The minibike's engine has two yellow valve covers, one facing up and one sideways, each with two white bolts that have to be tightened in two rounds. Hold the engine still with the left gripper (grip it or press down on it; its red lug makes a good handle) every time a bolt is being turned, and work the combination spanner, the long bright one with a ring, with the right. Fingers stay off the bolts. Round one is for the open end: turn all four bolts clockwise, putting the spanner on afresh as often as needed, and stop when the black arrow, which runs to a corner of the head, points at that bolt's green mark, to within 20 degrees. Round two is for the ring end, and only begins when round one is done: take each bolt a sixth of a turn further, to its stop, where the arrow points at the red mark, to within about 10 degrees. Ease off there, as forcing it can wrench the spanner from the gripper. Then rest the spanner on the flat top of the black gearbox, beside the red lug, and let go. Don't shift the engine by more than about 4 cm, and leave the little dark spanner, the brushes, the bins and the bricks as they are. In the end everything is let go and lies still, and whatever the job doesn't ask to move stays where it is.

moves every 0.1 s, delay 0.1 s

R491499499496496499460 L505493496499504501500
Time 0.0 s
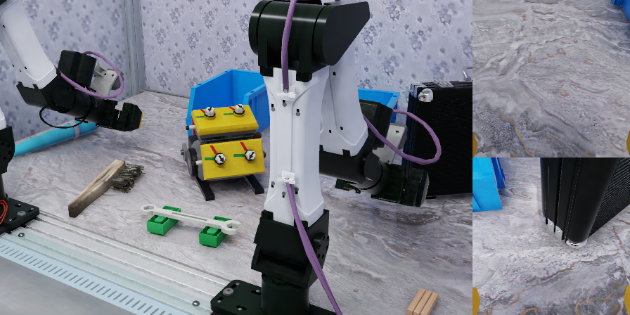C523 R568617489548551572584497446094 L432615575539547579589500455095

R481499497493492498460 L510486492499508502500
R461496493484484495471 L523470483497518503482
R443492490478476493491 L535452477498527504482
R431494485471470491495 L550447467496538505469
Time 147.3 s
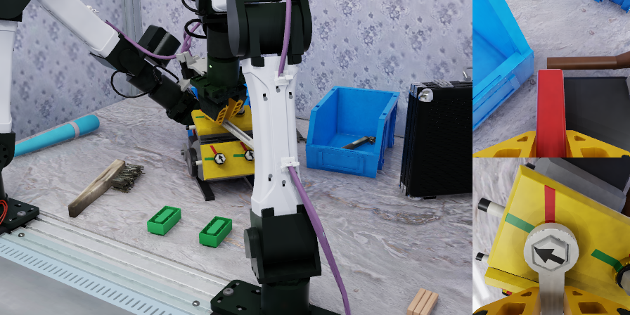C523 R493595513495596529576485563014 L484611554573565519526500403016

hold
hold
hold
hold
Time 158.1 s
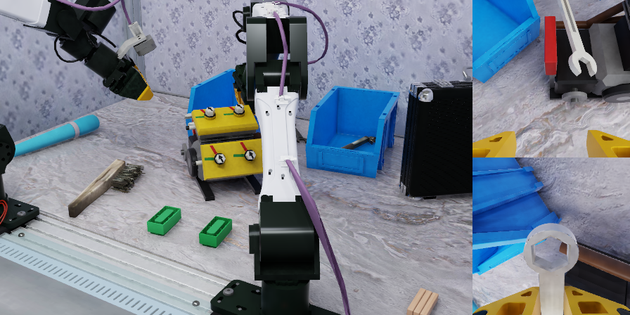C523 R505606556477589539537545419014 L454592546573566518525498403044

R497520495494499500490
R496517494494499500490
R496512493495499500490
R496508493496499500490
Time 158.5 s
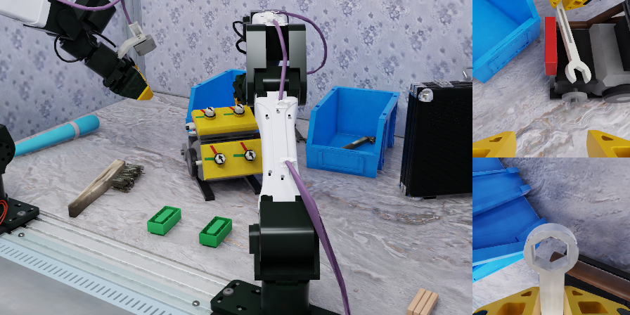C523 R505612557477590537537543418014 L454591546573565518525499403044

R496508492496499500490
R497508492496499500490
R497509492495499500490
R497509492495499500490
R497509492495499500490
R498506492496499500490
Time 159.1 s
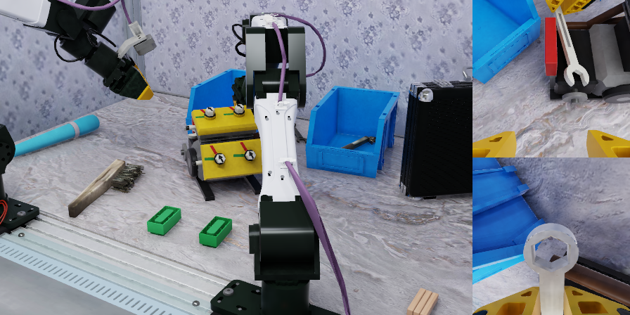C523 R505614557477590536538542418014 L454591546573565518525499403044

R498503492496499500490
R497502492496499500490
R498502492496499500490
R498503491496499499490
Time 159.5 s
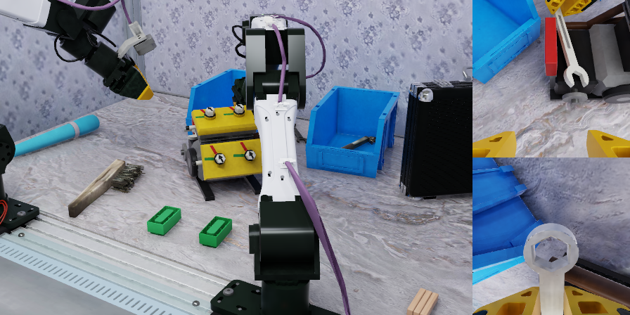C523 R504614557476591535538542417014 L454591546573565518525499403044

R498504492497499499490
R499503495
R500503496
R502501497
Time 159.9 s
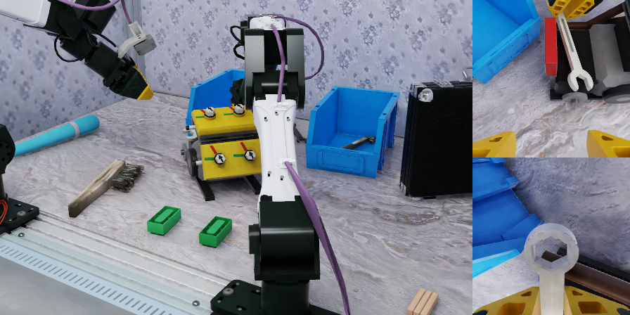C523 R503615556476591533538540417014 L454591546573565518525499403044

R502501498
R502498500
R502496500
R502497500
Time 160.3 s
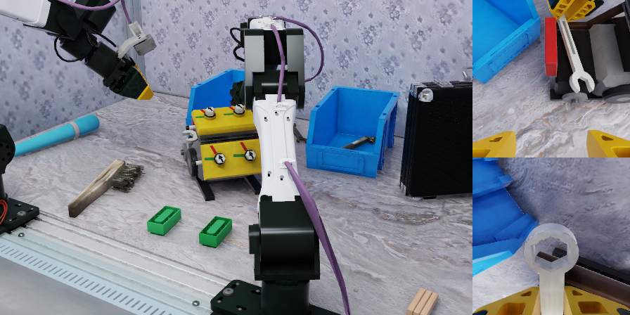C523 R503616555476592532538539416014 L454591546573565518525499403044

R502497500
R502497500
R502497500
R502497500
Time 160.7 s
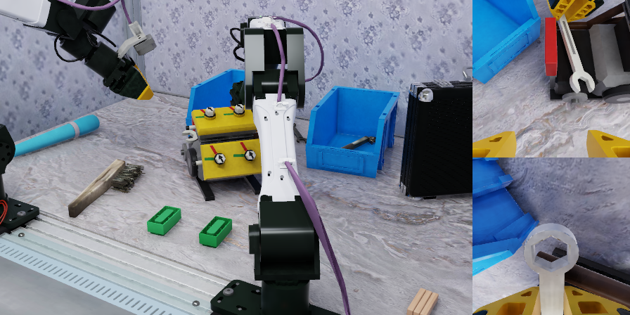C523 R503616555476592532538539416014 L454591546573565518525499403044

R502497500
R502497500500500500514
R502497501500500500514
R501497501500500500512
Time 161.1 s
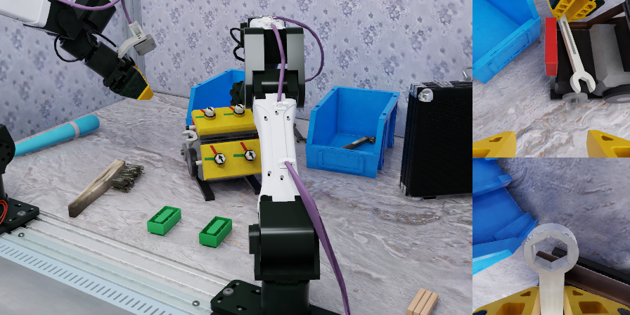C523 R503616555476592532539539416020 L454591546573565518525499403044

R501496502
R501498502
R501502501
R503502500500501500500
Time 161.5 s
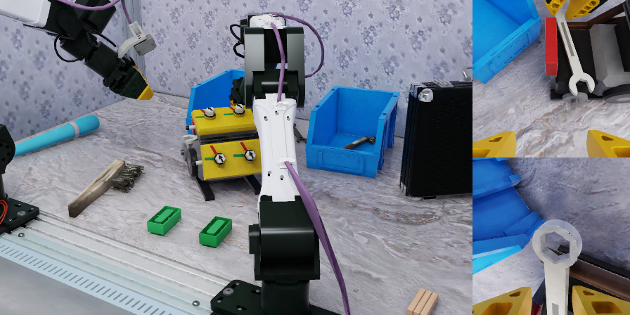C523 R503614556476591533539540417026 L454591546573565518525499403044

R505501501500502501500
R506496500501501501500
R505491499501501502500
R508483500503501503500
R511474500505501504500
R513461500508500505500
R513451498510500506500
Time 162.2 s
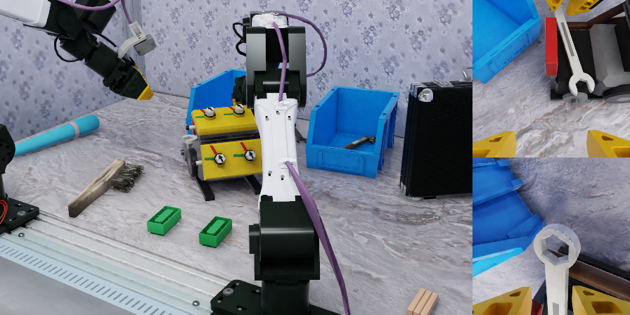C523 R505612556475591535538542417026 L454591546573565518525499403044

R512445496511499507500
R510445495512499507500
R507456496510499506500
R505467498509499505500
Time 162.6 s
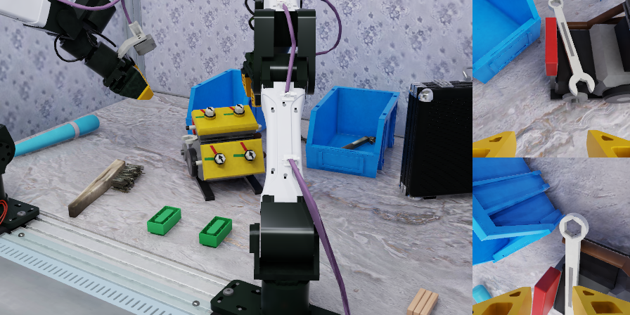C523 R510595554472586543535551421026 L454591546573565518525499403044

R502479502507498504500
R500489503505498504500
R500492504505499503500
R501492504505499502500
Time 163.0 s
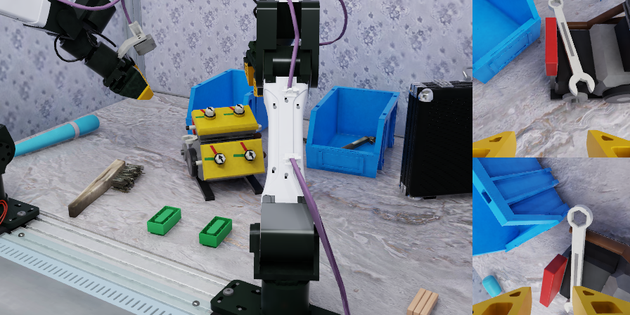C523 R510592553470584545535553423026 L454591546573565518525499403044

R502493504504499502500
R502489505505499502500
R502489505505500502500
R501490504505500501500
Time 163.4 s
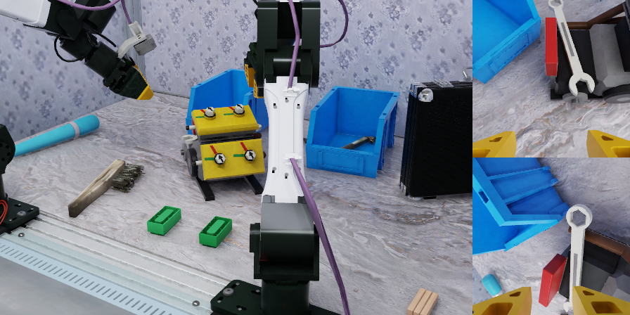C523 R510593553469584545534554423026 L454591546573565518525499403044

R500492503503500501500
R499497502
R499502501
R500502501
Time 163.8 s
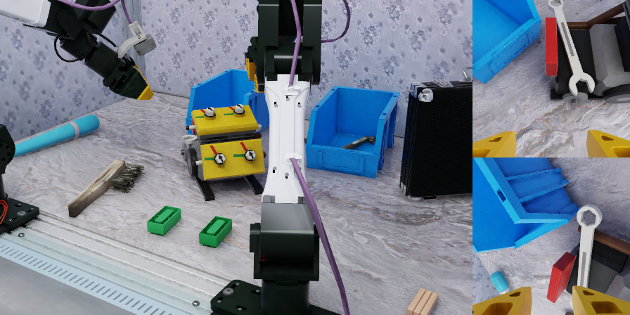C523 R510590554468582548534557425026 L454591546573565518525499403044

R500502501
R500502501
R500502501
R500504501
R500505500
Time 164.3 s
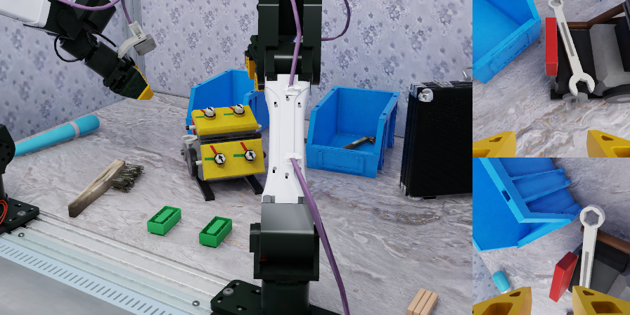C523 R510589554468581549534558426026 L454591546573565518525499403044

R500507500
R500507499
R500508499
R500509499
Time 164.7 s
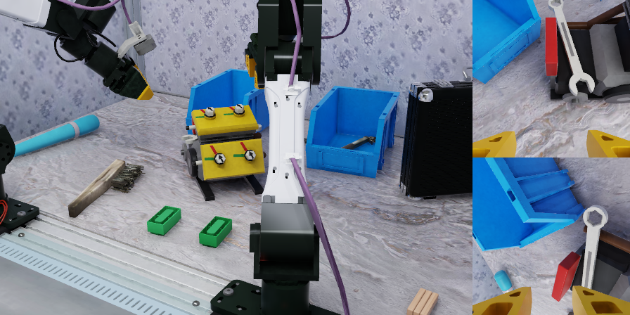C523 R510588555468581549534559427026 L454591546573565518525499403044

R500509499
R500509499
R500507499
R500504498
R500502498
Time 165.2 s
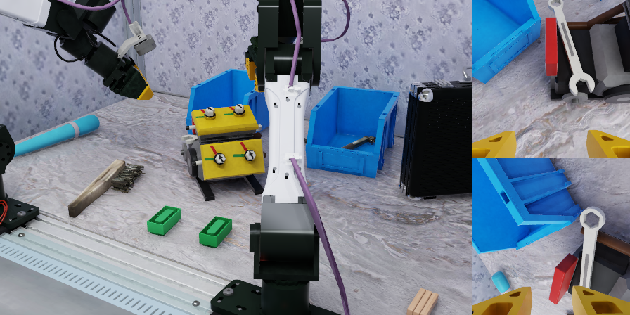C523 R510590555468581548534558426026 L454591546573565518525499403044

R500501498
R500501498
hold
hold
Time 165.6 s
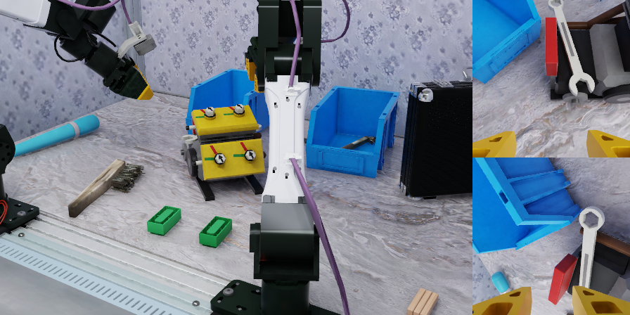C523 R510590555468582548534557426026 L454591546573565518525499403044

hold
hold
hold
hold
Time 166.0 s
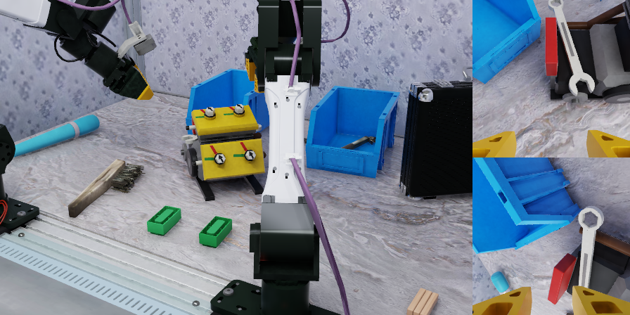C523 R510590554468582548534557425026 L454591546573565518525499403044

done
